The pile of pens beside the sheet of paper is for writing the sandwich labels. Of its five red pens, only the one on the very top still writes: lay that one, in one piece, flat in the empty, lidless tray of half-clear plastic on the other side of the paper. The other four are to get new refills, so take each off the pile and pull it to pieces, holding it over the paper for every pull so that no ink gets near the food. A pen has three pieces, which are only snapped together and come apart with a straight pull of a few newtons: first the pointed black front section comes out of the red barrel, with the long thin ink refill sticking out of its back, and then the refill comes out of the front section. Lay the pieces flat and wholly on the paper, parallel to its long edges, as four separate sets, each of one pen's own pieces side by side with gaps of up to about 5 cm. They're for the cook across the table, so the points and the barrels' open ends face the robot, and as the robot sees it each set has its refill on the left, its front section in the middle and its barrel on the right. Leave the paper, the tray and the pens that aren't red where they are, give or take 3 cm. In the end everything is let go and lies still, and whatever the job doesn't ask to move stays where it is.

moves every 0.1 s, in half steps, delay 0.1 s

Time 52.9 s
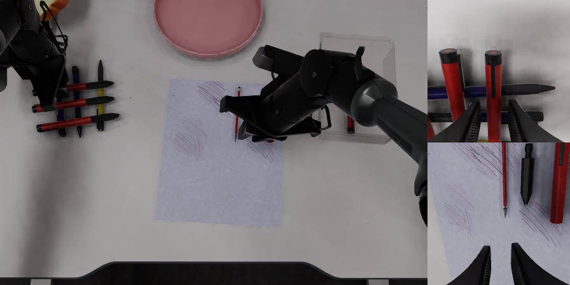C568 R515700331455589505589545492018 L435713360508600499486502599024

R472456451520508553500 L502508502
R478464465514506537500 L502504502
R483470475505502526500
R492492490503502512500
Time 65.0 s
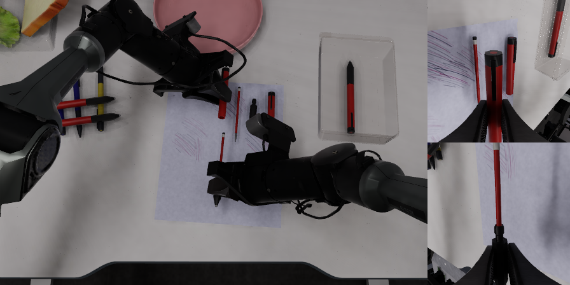C568 R503702311432572515572570493011 L508702350568571484572430495012

hold
hold
hold
hold
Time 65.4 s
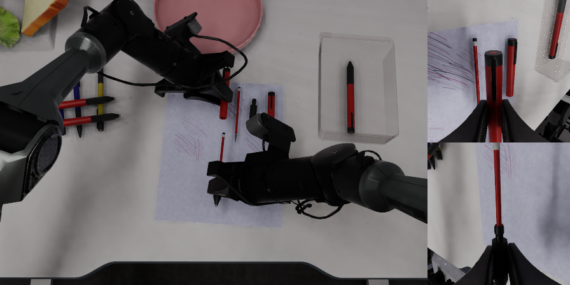C568 R503702311432572515572570493011 L508702350568571484572430495012

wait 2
L486496503505498516490
L470492505509496530490
L458500508518492553490
L451504512525490571490
L458532506519492563490
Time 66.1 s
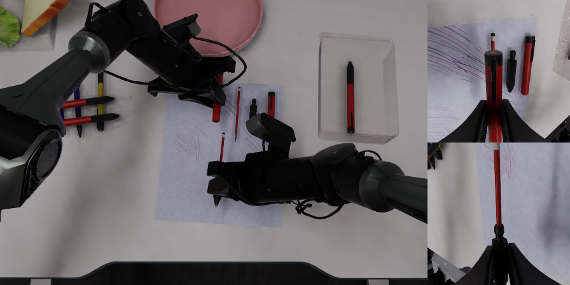C568 R503702311432572515572570493011 L504704349549586489586450493012

L464552502512494549490
L482546499505496524490
L498538498500498508490
L502528498
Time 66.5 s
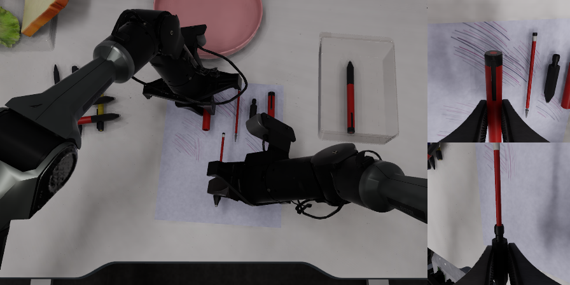C568 R503702311432572515572570493011 L501711348532594493594467492012

L502520500
L500512500
L500506502
hold
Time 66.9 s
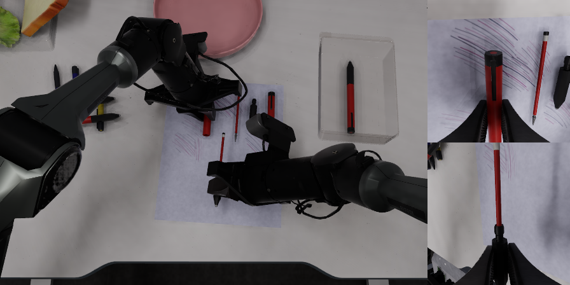C568 R503702311432572515572570493011 L501714347532594493594467492012

hold
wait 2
L500500502500500500514
L500500502500500500511
L500500502500500500508
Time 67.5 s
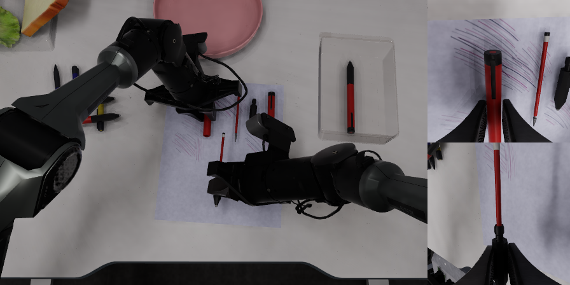C568 R503702311432572515572570493011 L501714348532594493594467492018

hold
hold
L500496502
L486462503
L470428503500498498500
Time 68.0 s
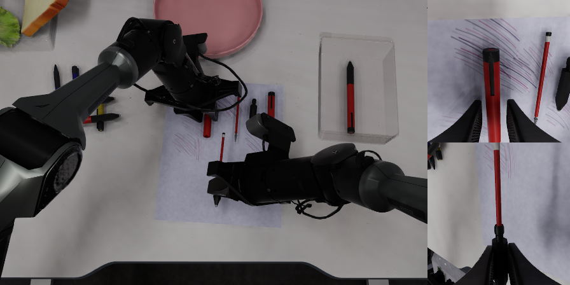C568 R503702311432572515572570493011 L501714348532594493594467492022

L478406497505496476500
L487400489512492457500
R499490516500498502490 L505412470511492439500
R497478530500496506490 L516422461513490431500
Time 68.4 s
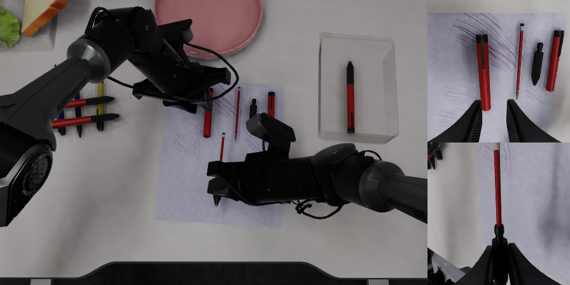C568 R503702311432572515572570493011 L498701346546589496589454493022

R503476558500496504490 L515442471510492446500
R510480580 L511458485508494464500
R511488568 L510488490503498484500
R510492548 L509512486498500494500
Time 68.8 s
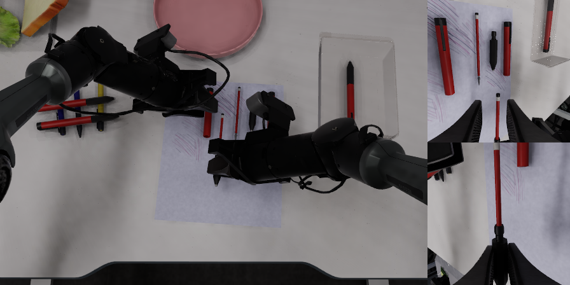C568 R503700322430570514571571495011 L502693341570572501572431495022

R505504520498502498490 L505514488
R502512506498504496490 L504510490
R502510502 L500508494
R502506504 L500506494
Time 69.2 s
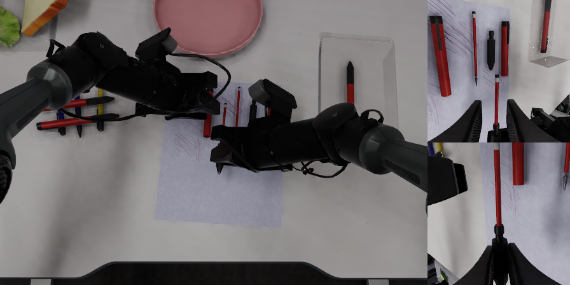C568 R504701323431571514571570494011 L502694340570571502571430495022

R502504504 L500504494
R502502504 L500504494
R502502504 L500506494
R502502504 L500506494
R502502504 L500504494
R502502504 L500504494
R504502504 L500504494
R504502504 L498504494
R502502504 L498506494
R502500504 L500504496
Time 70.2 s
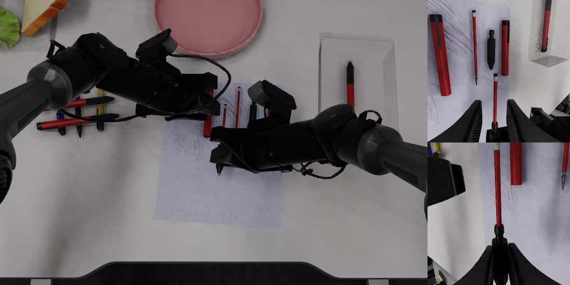C568 R504701323432572514572570494011 L502694340570572502571430495022

R502500504
hold
R502500504
hold
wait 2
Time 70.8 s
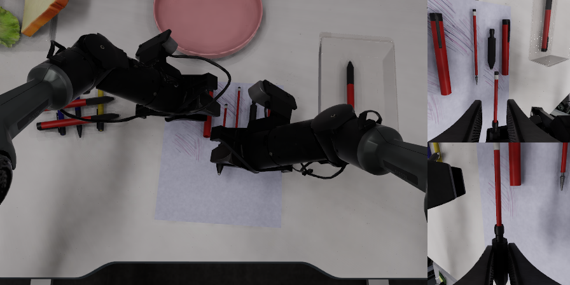C568 R504701324432572514572569493011 L502694340570572501572430495022

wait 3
L504496506502502500500
L509490512506502500500
L521500511506502498500
L531512511506502498500
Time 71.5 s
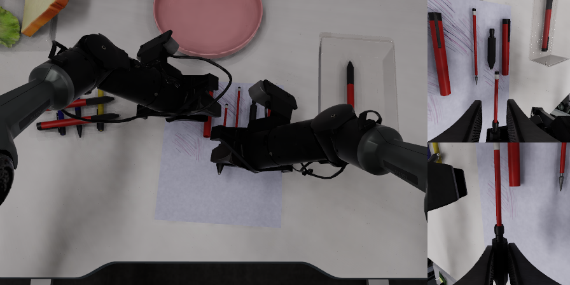C568 R504701324432572514572569493011 L503695340570571501571430494022

L532518507506504500500
L532518507506502500500
L524510505
L516506505
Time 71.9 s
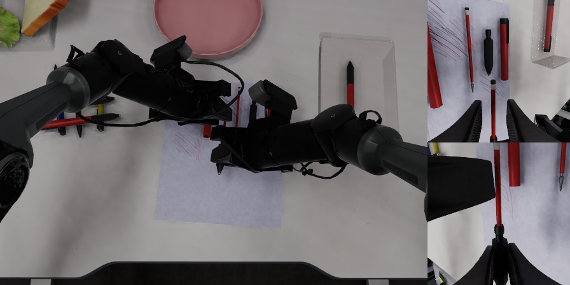C568 R504701324432572514572569493011 L507699340570572501572431492022

L508506502502502500500
L502510496498502500500
L500506498
hold
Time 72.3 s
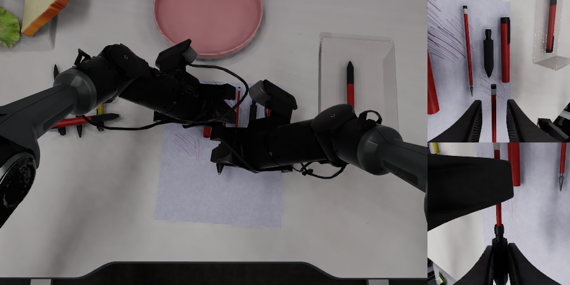C568 R504701324432572514572569493011 L509701339570572501572431492022

hold
hold
hold
hold
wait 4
